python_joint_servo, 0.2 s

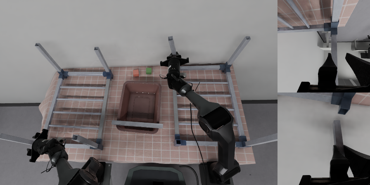R joints 28 122 -94 -88 35 -92, 572 -128 199, 93 -13 -35, 6 98 -21, 20. L joints 56 63 -23 93 22 71, 111 583 171, 16 85 -51, -98 18 0, 49. Camera 5 -2 941, 42 9 -90, 0 -100 -9
right.servo_j([0.490, 2.124, -1.635, -1.529, 0.608, -1.599])
right.gripper.move(0.020)
left.servo_j([0.973, 1.095, -0.402, 1.629, 0.388, 1.245])
left.gripper.move(0.049)

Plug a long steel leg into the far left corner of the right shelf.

right.servo_j([0.495, 2.119, -1.600, -1.578, 0.613, -1.535])
right.gripper.move(0.000)
left.gripper.move(0.050)
